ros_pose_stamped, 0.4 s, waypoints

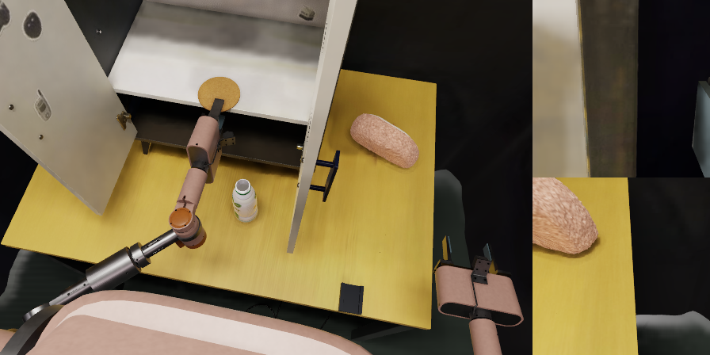R 373 -421 277, 93 -1 -36, -1 -100 3, 78. L 582 171 316, 99 -1 -12, -12 0 -99, 49. Camera 68 -43 1132, 41 8 -91, 19 -98 0
right_pose: {position: {x: 0.3731, y: -0.4214, z: 0.2769}, orientation: {x: 0.825, y: 0.005, z: 0.565, w: 0.012}}
right_gripper: {position: 0.0780}
left_pose: {position: {x: 0.5817, y: 0.1710, z: 0.3156}, orientation: {x: -0.528, y: 0.532, z: -0.473, w: 0.464}}
left_gripper: {position: 0.0493}

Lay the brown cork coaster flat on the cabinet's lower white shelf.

right_pose: {position: {x: 0.3731, y: -0.4214, z: 0.2769}, orientation: {x: 0.825, y: 0.005, z: 0.565, w: 0.013}}
right_gripper: {position: 0.0774}
left_pose: {position: {x: 0.6267, y: 0.1683, z: 0.3156}, orientation: {x: -0.533, y: 0.534, z: -0.469, w: 0.459}}
left_gripper: {position: 0.0500}
